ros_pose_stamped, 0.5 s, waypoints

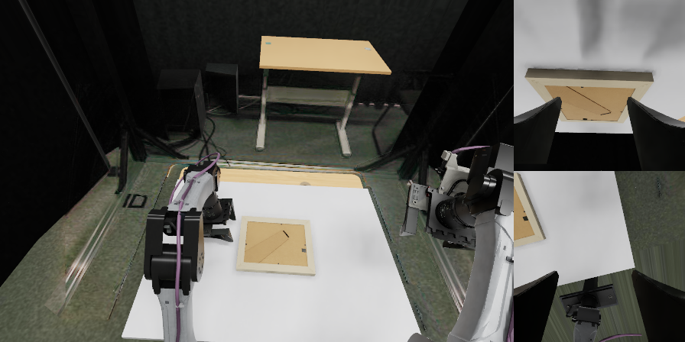R 254 -310 307, 47 -12 -87, -26 -97 -1, 87. L 393 142 71, -2 -15 -99, 100 0 -2, 79. Camera -57 63 796, 70 0 -71, 4 -100 3
right_pose: {position: {x: 0.2539, y: -0.3100, z: 0.3073}, orientation: {x: 0.960, y: -0.129, z: 0.249, w: 0.027}}
right_gripper: {position: 0.0870}
left_pose: {position: {x: 0.3928, y: 0.1421, z: 0.0707}, orientation: {x: 0.705, y: 0.705, z: -0.060, w: 0.046}}
left_gripper: {position: 0.0795}

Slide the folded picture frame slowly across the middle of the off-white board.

right_pose: {position: {x: 0.2539, y: -0.3101, z: 0.3071}, orientation: {x: 0.960, y: -0.129, z: 0.248, w: 0.027}}
left_pose: {position: {x: 0.3897, y: 0.1456, z: 0.0786}, orientation: {x: 0.709, y: 0.700, z: -0.067, w: 0.055}}
left_gripper: {position: 0.0803}
